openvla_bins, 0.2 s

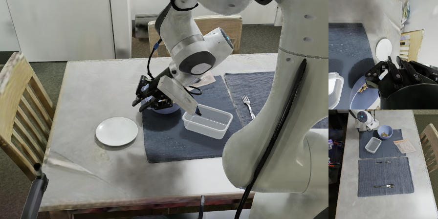R -78 -13 1129, -71 51 48, -70 -57 -42, 26. Camera 837, 0 -77 -64

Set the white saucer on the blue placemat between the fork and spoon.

128 145 141 128 128 128 76
